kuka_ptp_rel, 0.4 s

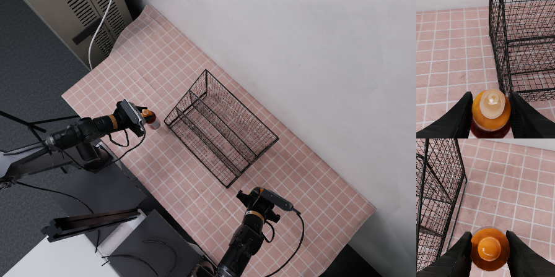R joints 6 71 -48 2 31 -6, 331 -242 204, 61 11 -78, 20 -98 2, 30. L joints -14 48 -24 2 19 -8, 252 241 187, 76 -12 -64, -16 -99 1, 31. Camera 195 -129 1066, 16 16 -97, 70 -71 0

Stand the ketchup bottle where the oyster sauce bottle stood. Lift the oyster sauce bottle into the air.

R: PTP_REL {A1 -7.67, A2 -4.61, A3 2.81, A4 5.88, A5 2.57, A6 -8.37}
R: GRIP(16.0)
L: PTP_REL {A1 -12.57, A2 -1.70, A3 0.49, A4 3.23, A5 1.20, A6 -3.72}
L: GRIP(16.9)
